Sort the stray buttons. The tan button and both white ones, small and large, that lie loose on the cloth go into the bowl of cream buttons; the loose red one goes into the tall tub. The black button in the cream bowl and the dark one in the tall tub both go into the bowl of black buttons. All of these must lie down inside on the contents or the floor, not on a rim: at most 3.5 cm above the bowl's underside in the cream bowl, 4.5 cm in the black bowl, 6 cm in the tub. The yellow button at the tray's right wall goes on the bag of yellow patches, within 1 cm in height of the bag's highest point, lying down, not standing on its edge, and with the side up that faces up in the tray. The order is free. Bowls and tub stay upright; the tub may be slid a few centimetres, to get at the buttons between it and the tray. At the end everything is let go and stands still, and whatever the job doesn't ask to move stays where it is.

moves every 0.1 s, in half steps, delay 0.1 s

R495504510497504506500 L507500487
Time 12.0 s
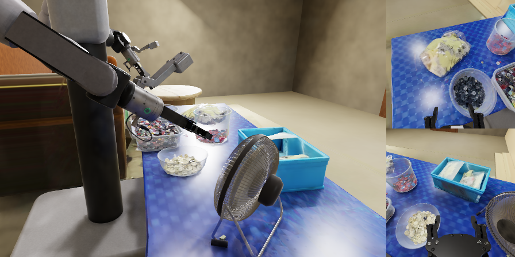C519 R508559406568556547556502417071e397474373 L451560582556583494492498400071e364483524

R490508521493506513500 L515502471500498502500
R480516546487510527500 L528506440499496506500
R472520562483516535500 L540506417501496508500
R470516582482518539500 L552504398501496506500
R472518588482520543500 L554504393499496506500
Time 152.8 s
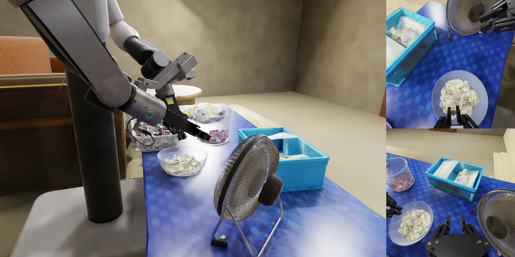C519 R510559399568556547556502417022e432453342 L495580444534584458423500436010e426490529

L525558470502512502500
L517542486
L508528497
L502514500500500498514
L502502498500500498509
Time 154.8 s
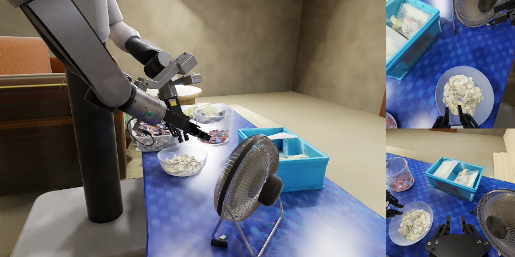C519 R510559399568556547556502417022e432453342 L495580451532589468429500429020e424491528

L494478604507462511500
L496484608507462511500
L498488608507462511500
L496498610505462511500e450506501
L498504610503464510500e458504498
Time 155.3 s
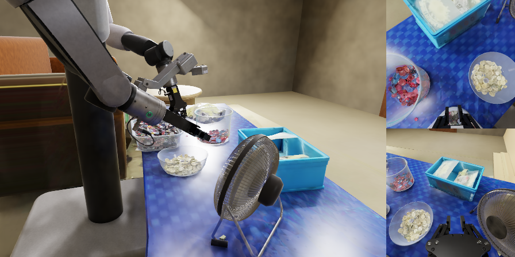C519 R510559399568556547556502417022e432453342 L494575478531594485457500410020e412492533

L494516612503464514500
L496520612503464514500
L496526612505464513500
L496528612505466513500
L494538592503468514500e514498503
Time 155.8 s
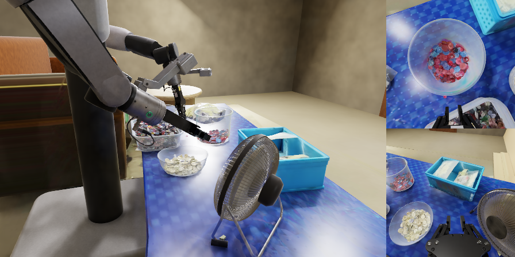C519 R510559399568556547556502417022e432453342 L493580506522597497487499401020e407493533

L497544576503468512500
L502560544503470510500
L502574518503472510500
L500562502501480510500
L500542502501486506500
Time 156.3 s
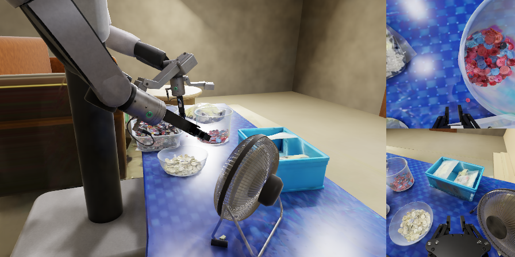C519 R510559399568556547556502417022e432453342 L492594519512599503513502401020e413493529

L504518502500492502500
L500506500
hold
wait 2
L505500488
L508500477
